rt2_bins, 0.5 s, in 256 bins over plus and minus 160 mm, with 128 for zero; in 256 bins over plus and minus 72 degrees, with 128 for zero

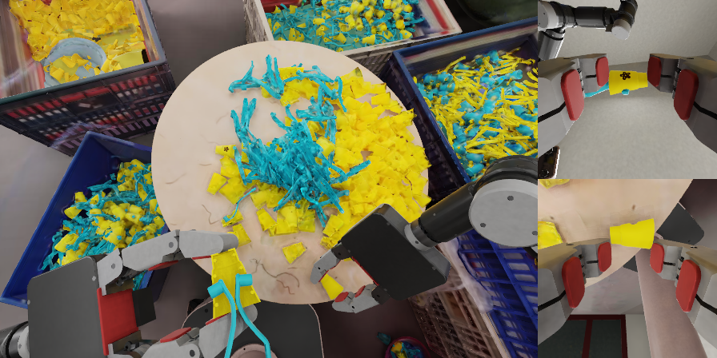R 301 -176 36, -37 34 -86, -81 -57 13, 51. L 370 21 395, 22 -89 41, 97 24 0, 51. Camera 393 9 668, 27 -10 -96, -7 -99 9

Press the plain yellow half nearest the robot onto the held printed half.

0 137 130 139 129 127 122 135 128 128 128 128 128 128 133
